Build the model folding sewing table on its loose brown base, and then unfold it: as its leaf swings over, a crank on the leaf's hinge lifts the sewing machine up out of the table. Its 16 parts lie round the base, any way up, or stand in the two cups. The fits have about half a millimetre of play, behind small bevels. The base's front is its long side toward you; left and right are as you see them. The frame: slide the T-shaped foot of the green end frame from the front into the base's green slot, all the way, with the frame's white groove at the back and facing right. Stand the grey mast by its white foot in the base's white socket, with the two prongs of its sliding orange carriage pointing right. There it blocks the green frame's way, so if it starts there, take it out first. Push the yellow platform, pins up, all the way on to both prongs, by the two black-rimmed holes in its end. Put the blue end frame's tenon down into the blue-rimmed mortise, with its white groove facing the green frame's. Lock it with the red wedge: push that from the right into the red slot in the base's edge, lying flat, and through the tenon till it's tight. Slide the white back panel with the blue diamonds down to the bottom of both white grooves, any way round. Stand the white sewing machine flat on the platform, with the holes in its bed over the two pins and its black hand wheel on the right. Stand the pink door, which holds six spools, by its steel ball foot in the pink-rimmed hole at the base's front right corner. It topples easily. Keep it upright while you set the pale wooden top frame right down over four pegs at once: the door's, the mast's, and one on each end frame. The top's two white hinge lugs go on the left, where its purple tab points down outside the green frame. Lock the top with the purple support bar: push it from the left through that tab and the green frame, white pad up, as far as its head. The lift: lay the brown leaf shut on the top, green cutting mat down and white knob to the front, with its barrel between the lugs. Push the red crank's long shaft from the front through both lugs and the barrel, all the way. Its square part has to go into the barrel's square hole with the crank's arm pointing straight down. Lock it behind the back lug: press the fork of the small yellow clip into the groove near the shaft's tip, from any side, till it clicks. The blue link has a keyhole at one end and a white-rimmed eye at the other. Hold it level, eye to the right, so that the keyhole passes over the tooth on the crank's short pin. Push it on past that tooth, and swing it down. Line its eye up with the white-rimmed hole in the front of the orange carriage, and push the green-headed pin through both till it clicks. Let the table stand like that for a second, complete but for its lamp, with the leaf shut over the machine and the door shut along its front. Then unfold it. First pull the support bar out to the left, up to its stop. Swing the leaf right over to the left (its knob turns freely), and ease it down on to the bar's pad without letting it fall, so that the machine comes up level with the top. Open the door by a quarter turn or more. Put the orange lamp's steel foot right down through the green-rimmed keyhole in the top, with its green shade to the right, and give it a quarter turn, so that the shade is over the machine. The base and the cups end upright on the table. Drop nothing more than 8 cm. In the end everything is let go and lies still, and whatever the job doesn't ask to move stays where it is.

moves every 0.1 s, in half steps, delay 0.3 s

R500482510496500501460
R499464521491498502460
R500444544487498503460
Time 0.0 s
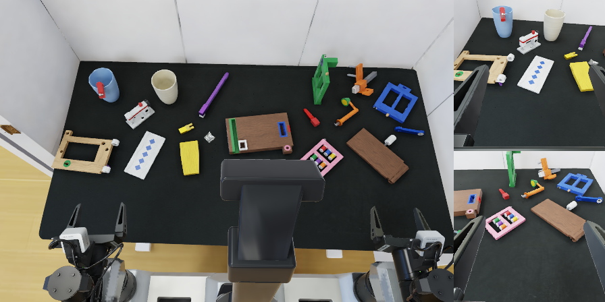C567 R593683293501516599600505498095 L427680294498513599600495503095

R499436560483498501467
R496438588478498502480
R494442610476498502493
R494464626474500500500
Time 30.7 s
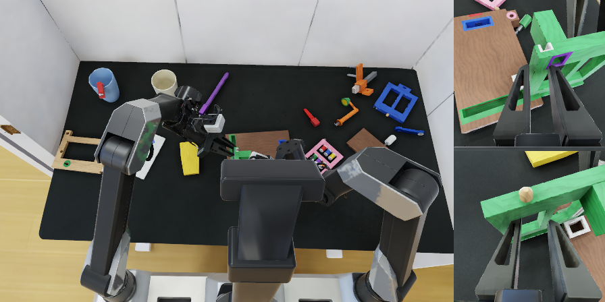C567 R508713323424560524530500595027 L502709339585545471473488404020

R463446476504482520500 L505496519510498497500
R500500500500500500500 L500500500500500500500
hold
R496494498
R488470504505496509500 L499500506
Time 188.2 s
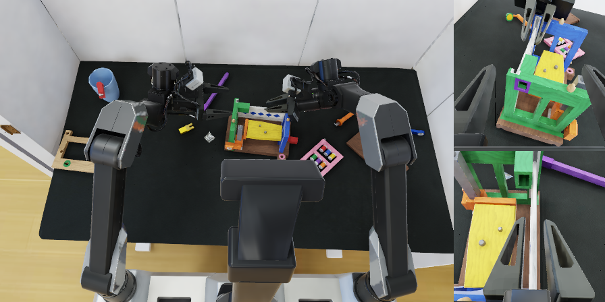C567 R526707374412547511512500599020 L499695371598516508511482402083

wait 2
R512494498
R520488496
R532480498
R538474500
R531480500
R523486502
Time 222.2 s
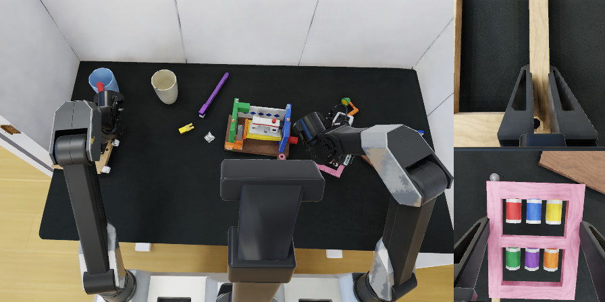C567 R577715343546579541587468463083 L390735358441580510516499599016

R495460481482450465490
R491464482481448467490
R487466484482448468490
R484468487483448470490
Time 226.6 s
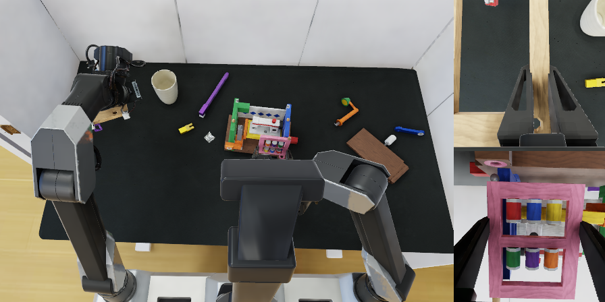C567 R531719346512550586401500513084 L433685370488586550598503518016

L604468488502568499490
L604478485502566499490
L606488484500566497490
L609500482499568496490
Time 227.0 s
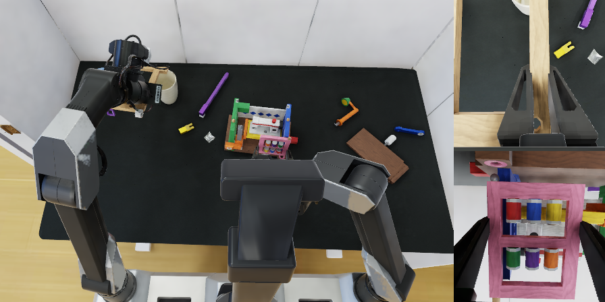C567 R531719346512550586401500513084 L451680368510586550597503474016

L609510482501568494490
L607522480499568493490
L607532480497568490490
L606544484496566488490
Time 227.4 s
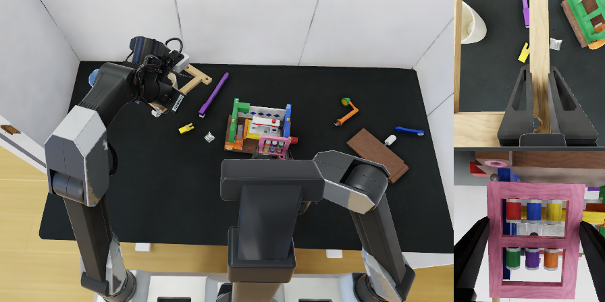C567 R531719346512550586401500513084 L472679364534586538573501431016

L604558485496566485490
L597558486498562481490
L587554486499556480490
L569530483505546481490
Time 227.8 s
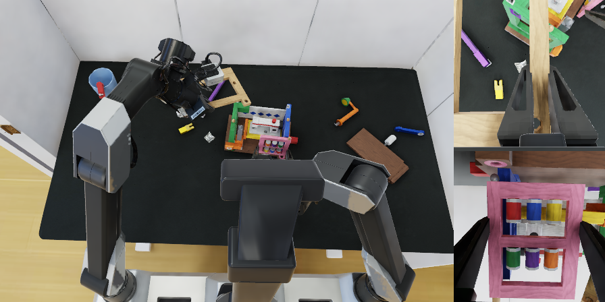C567 R531719346512550586401500513084 L492686359556582515531496405016

L556508480509538482490
L539490481509528485490
L531482485508520488490
L517488492505510493490
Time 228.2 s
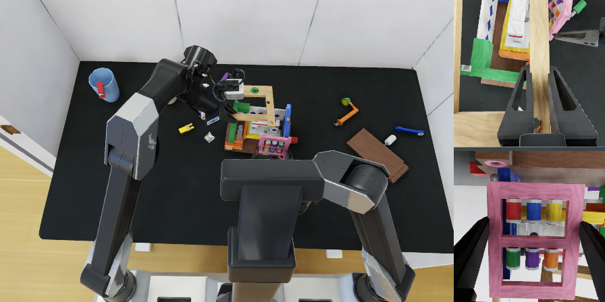C567 R531719346512550586401500513084 L507693355568573493494497400016

L510492497
L504494499
L504492499
L504492499
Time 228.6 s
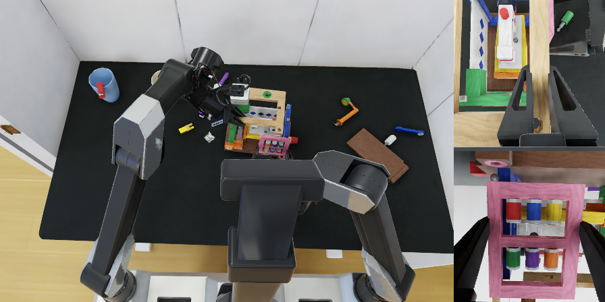C567 R531719346512550586401500513084 L509692353570571491488499401016

L504492499
L504492499
L503492500
L503494500
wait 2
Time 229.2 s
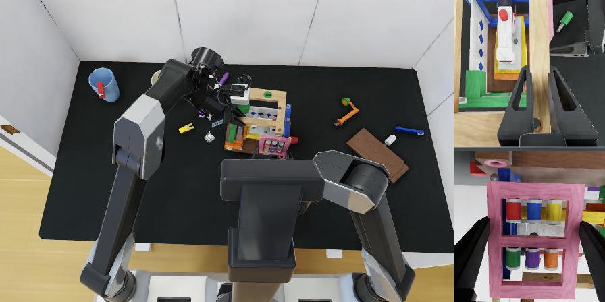C567 R531719346512550586401500513084 L509691353570571491487500401016

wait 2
R499506498
R497512497
R497512497
R499516498
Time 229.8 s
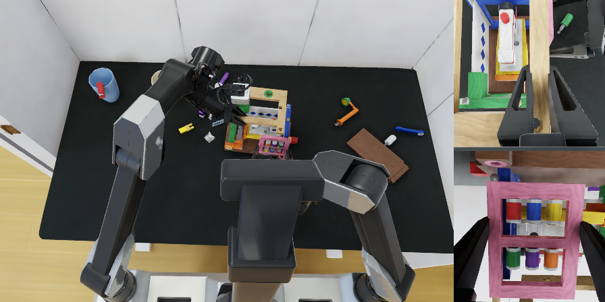C567 R531719346512550586401500513084 L510691353570570491487500401016

R500516500
R500514500
R500510500
R500504500
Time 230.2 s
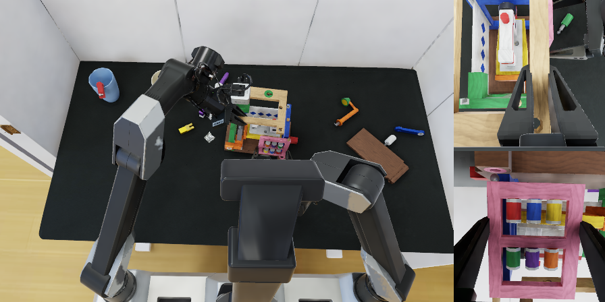C567 R530721346512550586401500514084 L510691353570570491487500401016

hold
hold
hold
R500508500
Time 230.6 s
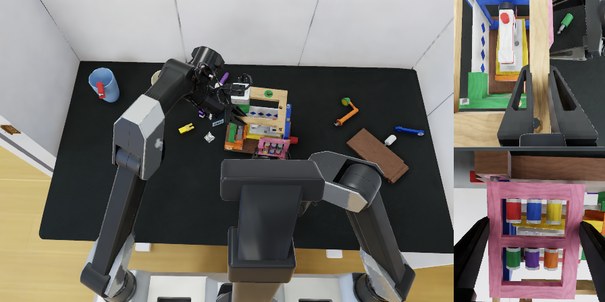C567 R531722346512550586401500513084 L510691353570570491487500401016

R500512500
R500510500
R500508500
R500508500
R500508500
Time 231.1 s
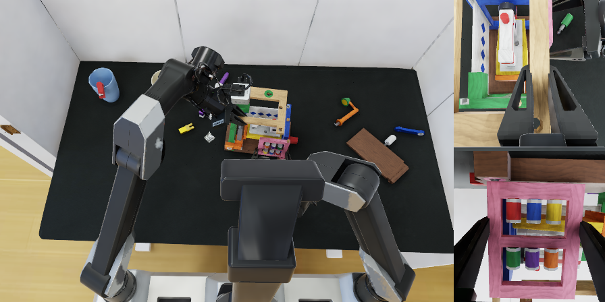C567 R530722346512550586401500514084 L510691353570570491487500401016

R502508499
R502508499
R500508500
R500508500
R502508499
R502508499
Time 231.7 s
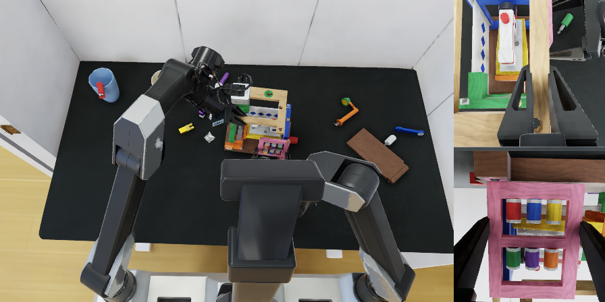C567 R530722346512549586401500514084 L510691353570570491487500401016

R500506500
R502508499
R502506499
R500506500 L510512500
R500506500 L521524501
R500506500 L516522497
R502506499 L515520496
R502508499 L516518497
R502506499 L517518496501500502490
R500506500 L515516496
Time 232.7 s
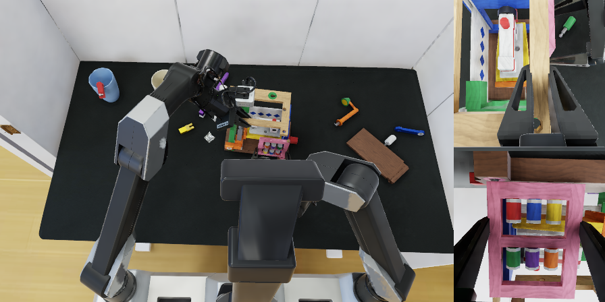C567 R530722346512549586401500514084 L513694353571570491487501401016

R500506500 L511512494
R502506499 L507510497
R502506499 L504512499
R500506500 L503514500
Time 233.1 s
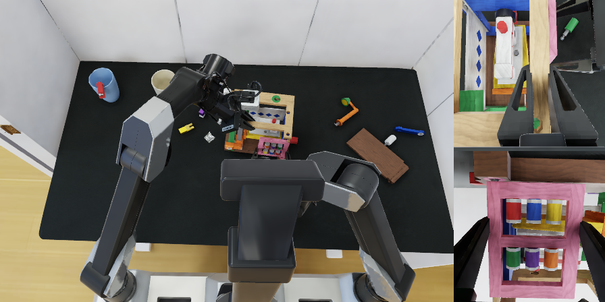C567 R530722346512549586401500514084 L516697353570571492487501401016

R500506500 L503512500
R502506499 L502508499
R502506499
R502506499
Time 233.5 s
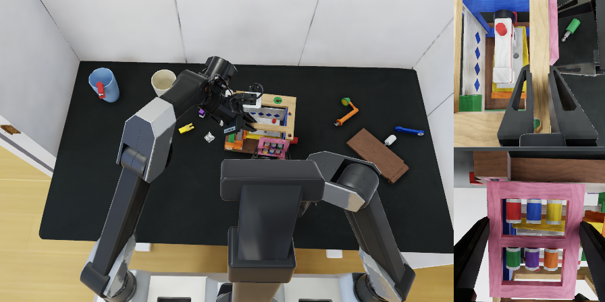C567 R530722346512549586401500514084 L517699352571570492487502401016

R500506500
R500506500
R502506499
R502506499
R500506500
R499506498
R502506499
R502506499
R502506499
R500506500
R499506498 L500504500
R502506499 L498510501
R502506499 L497514500
R500506500 L497514500
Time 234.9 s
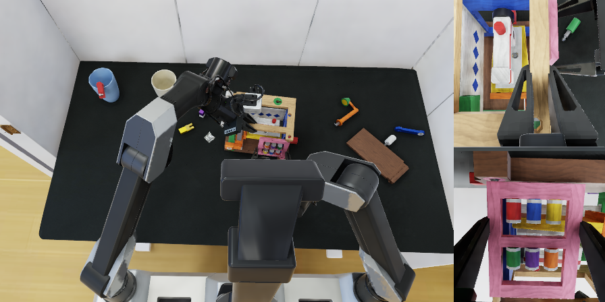C567 R530722346512549586401500514084 L517700352570571492487501401016

R500506500 L497512500
R502506499 L498510501
R500506497 L498504501
R500506500
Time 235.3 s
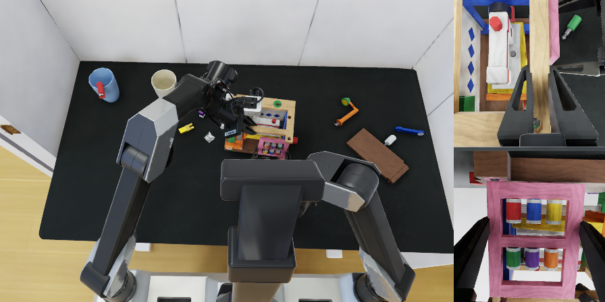C567 R530722346512549586401500514084 L517703352570571492487501401016

R500506500
R500506497
R500506497
R502506499
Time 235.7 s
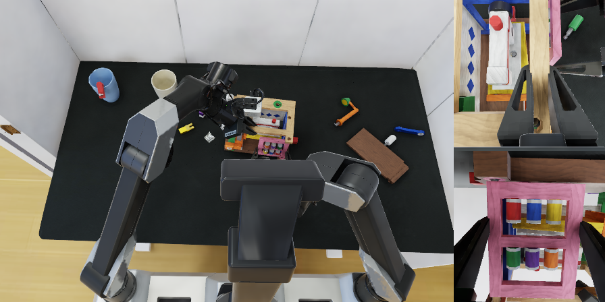C567 R530722346512549586401500514084 L517703352570571492487502401016

R500506500
R500506500
R500506497
R500506497
R502506499
R502506499
R499506498
R499506498499500498514
R502506499499500498512
R502506499499500498510
R498490501
R498486501
R497490500
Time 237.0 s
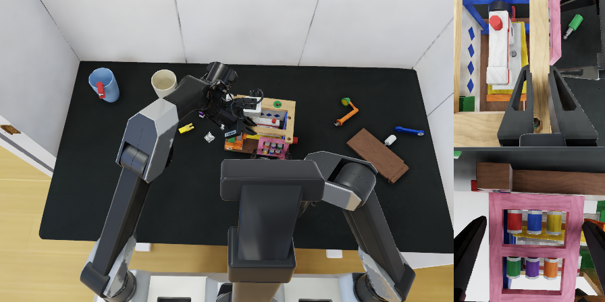C567 R531725346512551585401502513094 L517703352570570492487501401016

R498494501
hold
hold
R497492490
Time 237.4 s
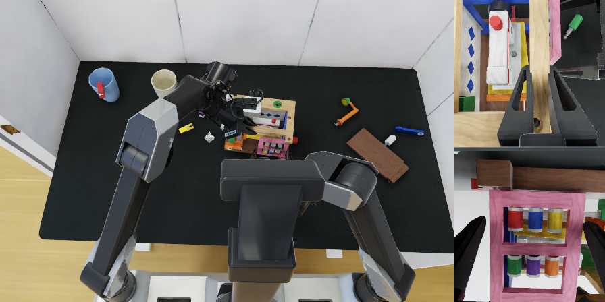C567 R531724346512550586401501514094 L517703352570570492487501401016

R495486478
R491480466
R493480462
R494480467
R496484470
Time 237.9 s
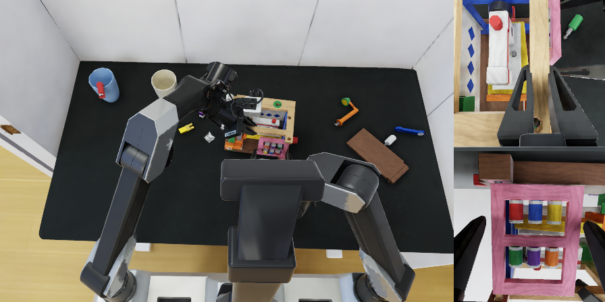C567 R530721342513550586401500515094 L517703352570570492487501401016

R498492481
R499498493
hold
hold
